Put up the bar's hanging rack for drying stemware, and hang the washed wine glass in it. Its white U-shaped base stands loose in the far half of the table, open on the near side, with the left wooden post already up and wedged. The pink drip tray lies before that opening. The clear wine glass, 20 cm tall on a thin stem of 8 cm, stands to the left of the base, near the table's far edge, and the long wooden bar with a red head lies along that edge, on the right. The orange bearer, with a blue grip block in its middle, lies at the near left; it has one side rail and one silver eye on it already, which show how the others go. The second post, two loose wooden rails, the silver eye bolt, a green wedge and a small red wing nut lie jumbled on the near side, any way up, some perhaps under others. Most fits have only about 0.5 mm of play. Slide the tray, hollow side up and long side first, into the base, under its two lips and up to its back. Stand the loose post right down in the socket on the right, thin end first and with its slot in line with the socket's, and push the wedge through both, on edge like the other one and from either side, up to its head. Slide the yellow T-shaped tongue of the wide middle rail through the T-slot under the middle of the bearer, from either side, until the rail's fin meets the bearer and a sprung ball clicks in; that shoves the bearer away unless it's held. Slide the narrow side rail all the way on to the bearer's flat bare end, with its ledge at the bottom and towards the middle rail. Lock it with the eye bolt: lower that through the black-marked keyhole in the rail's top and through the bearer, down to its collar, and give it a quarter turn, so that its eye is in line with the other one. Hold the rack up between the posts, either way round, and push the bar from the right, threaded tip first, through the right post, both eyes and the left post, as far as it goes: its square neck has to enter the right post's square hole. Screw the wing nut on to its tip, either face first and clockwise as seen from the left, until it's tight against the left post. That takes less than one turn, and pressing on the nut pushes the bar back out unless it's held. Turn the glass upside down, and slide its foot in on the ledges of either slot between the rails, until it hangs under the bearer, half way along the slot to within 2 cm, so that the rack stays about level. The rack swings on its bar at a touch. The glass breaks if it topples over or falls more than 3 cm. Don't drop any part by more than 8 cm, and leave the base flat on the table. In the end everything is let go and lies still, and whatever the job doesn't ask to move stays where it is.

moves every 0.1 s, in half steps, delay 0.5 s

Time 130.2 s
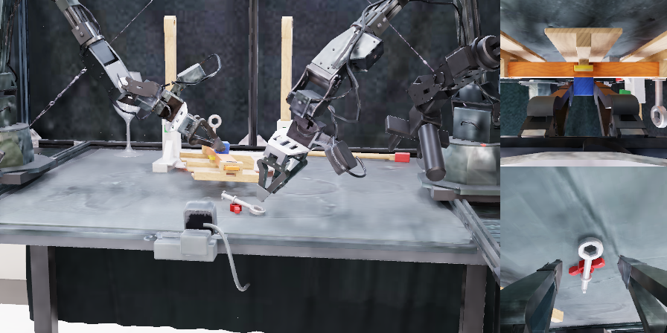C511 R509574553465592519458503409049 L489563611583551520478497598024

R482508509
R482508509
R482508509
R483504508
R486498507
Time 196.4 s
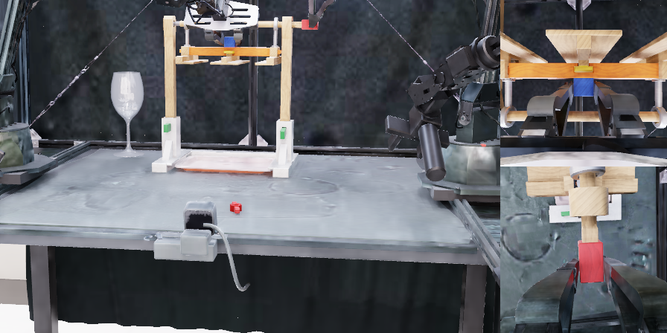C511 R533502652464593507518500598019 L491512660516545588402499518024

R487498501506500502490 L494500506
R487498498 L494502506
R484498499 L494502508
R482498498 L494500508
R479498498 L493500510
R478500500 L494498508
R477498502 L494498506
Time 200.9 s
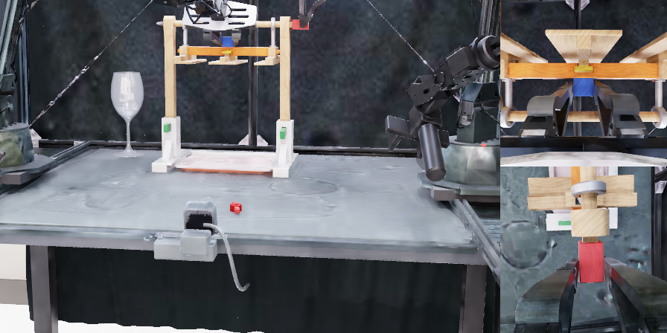C511 R528502653464593509517497598019 L490512660516545588402499518024

R504498498
R504498498
hold
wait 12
R493500503
R489498502
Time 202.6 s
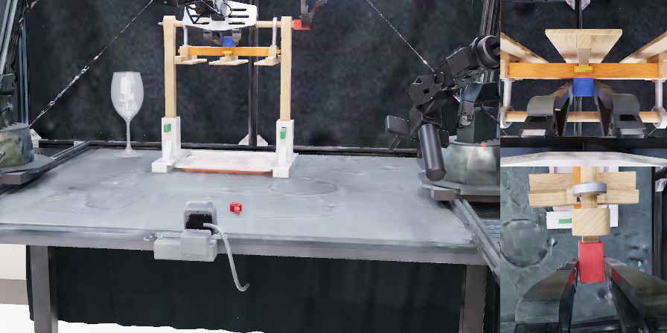C511 R529502652465593509517496598019 L490512660516545588402499518024

R485500504
R482498505501500503490
R478498504
R475498505
R476498503
R479498503 L504500498
R482498502 L504500498
R482498502 L504500498
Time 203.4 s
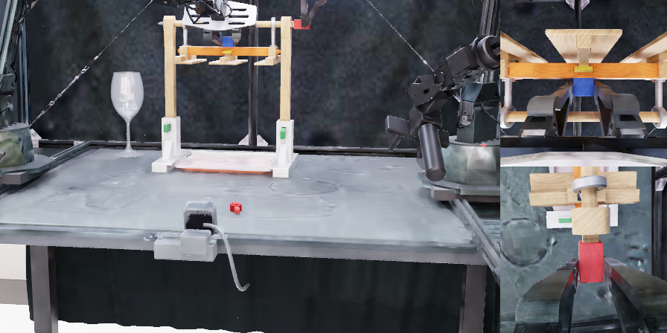C511 R528502653465593509517496598019 L490512661515545588402499518024

R483498501 L504500498
R483498501
R483498501
R484498499
R484498499 L502500497500500500522
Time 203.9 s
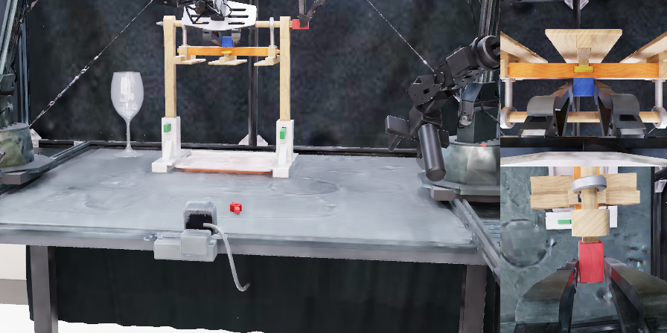C511 R528502653465593509517496599019 L490512661515545588402499517024

R484498499 L501500498500498500522
R484498502 L501502498500498500518
R483498501 L499510494
R483496501 L499510494
R483496501 L499508494
R486496500 L501506496
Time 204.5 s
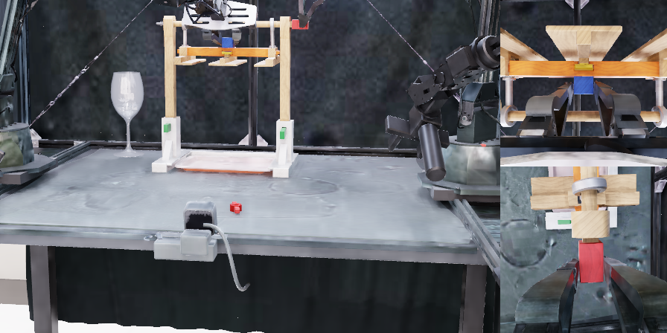C511 R527502653466593509517496598019 L490511661516544589402500518041

R484496499 L498492474
R484496499 L493482457
R484496499 L493480438503510492500
R484496499 L496476427504518483500
R484496499 L496482435507526476500
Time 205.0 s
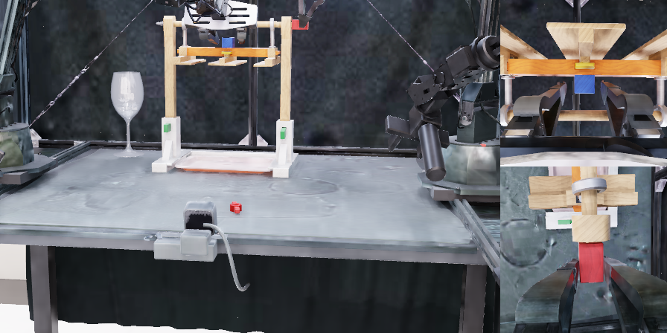C511 R527502653466594509517496598019 L490512661515544589401499517044

R484496499 L496490445507532471500
R484496499 L496502452504536472500
R484496499 L498506453503538471500
R484496499 L499512451497538472500
R484496499 L500518450494538472500
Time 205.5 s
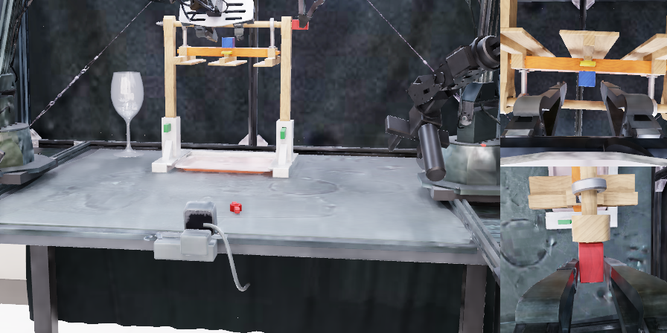C511 R527502653466594509517496598019 L489509651524541588403507523044

R484496499 L502524451491538474500
R484496499 L502528451487538477500
R484496499 L501532448483538479500
R484496499 L501534448479536481500
R484496499 L500536447477536484500
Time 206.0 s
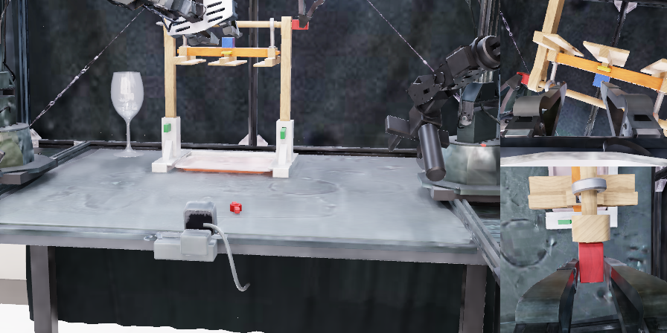C511 R527502653466594509517496598019 L491510641554532577417530546044

R484496499 L500536447475534488500
R484496499 L500538450472532491500
R484496499 L500542454470530494500
R484496499 L497542457468528498500
R484496499 L496542459466526501500
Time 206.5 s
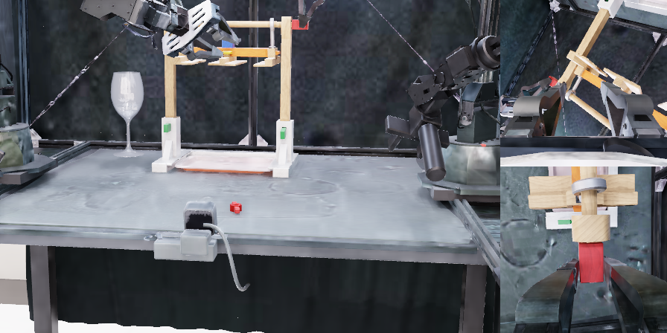C511 R527502653466594509517496598019 L492515630578530555439553558044

R484496499 L497542457463524504500
R484496499 L497544457464524507500
R484496499 L497546457463522512500
R484496499 L496546456466520515500
R484496499 L496548456465518520500
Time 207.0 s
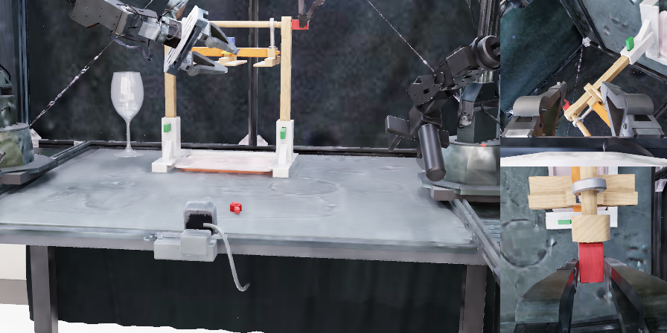C511 R527502653466594509517496598019 L494521618590534528456573553044

R484496499 L498550456463516523500
R484496499 L503546456461516522500
R484496499 L502528472476510515500
R484496499 L502514489488504507500
R484496499 L503506499
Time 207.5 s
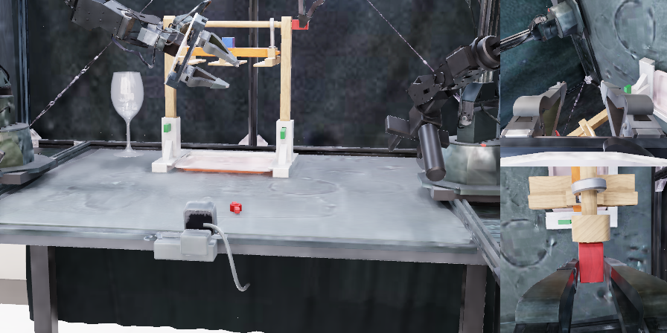C511 R527502653466594509517496598019 L494528607590545501458583536044

R484496499 L502506501
R484496499 L501506503
R484496499 L501506503
R484496499 L501504503
R484496499 L501502503
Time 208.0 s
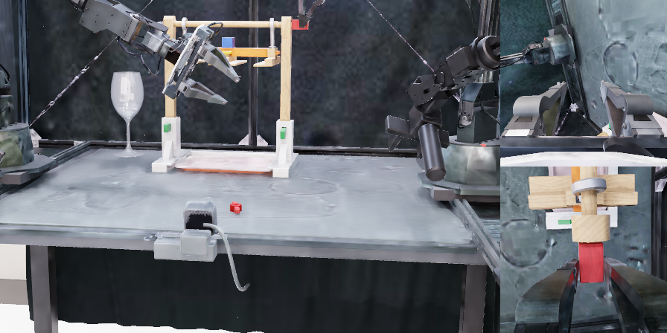C511 R527502653466594509517496598019 L494534601585551487453584526044

R484496499
R484496499
R484496499
R484496499 L497512486491504506500
R484496499 L494524472482508512500
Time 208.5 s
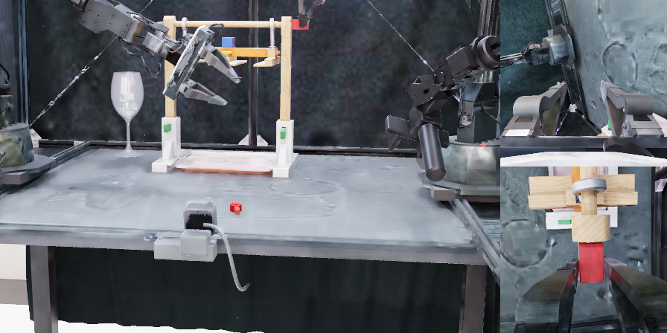C511 R527502653466594509517496598019 L494534601585552487452584525044

R484496499 L496530459474512521500
R484496499 L500530454469514525500
R484496499 L501530455473514530500
R484496499 L501528455473514533500
R484496499 L501526455477514535500
R484496499 L503528456480512537500
R484496499 L501528455486510539500
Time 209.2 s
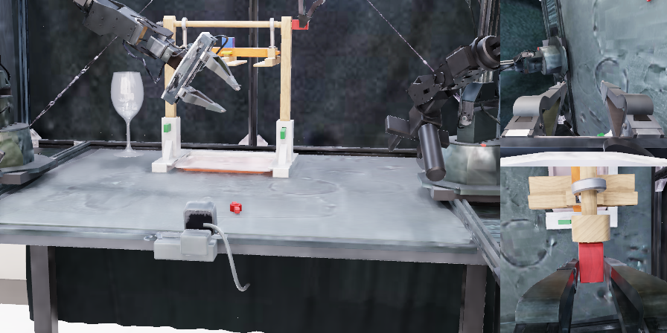C511 R527502653466594509517496598019 L494539595578558475444582514044

R484496499 L501528455489508541500
R484496499 L501526452496508543500
R484496499 L500526447500508543500
R484496499 L496526445507506543500
R484496499 L499526444510504543500
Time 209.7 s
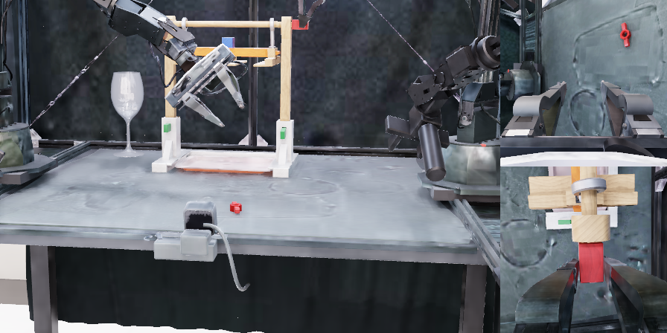C511 R527502653466594509517497598019 L494545585557570457424565503044

R484496499 L500526447517502540500
R484496499 L498526448520498538500
R484496499 L496524449528496533500
R484496499 L497522450530494530500
R484496499 L498522453534490525500
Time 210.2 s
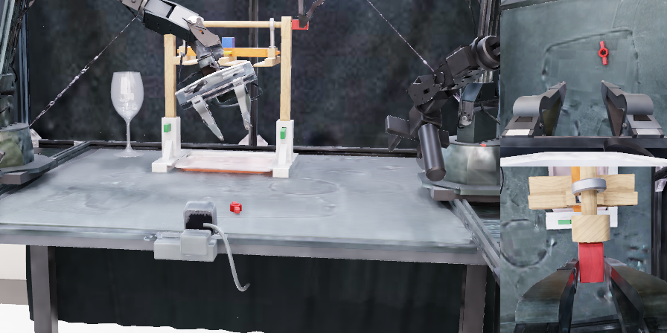C511 R527502653466594509517497598019 L495553577530585457406535503044

R486498500 L497522457536486522500
R484496499 L498520460538484516500
R486496500 L497518464535484512500
R484496499 L498508474524490507500
R484496499 L498506482513496502500
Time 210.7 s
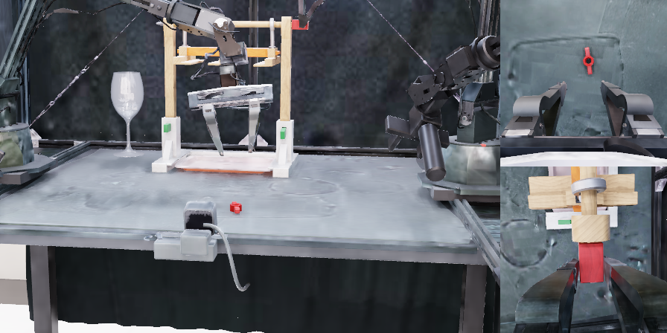C511 R527502653466594509517497598019 L496561568507597476400507499044

R484496499 L497504486
R486496500 L497506491
R484496499 L496506488
R486498500 L494506487503500499500
R486498500 L492510487
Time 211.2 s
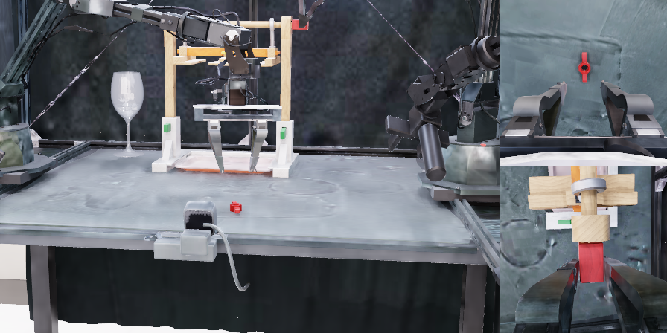C511 R527502653466594509517497598019 L496567563499600498401499490044

R486496500 L493506486
R486498500 L494498487
R486498500 L493494488
R486498500 L493490488
R486496500 L493490488
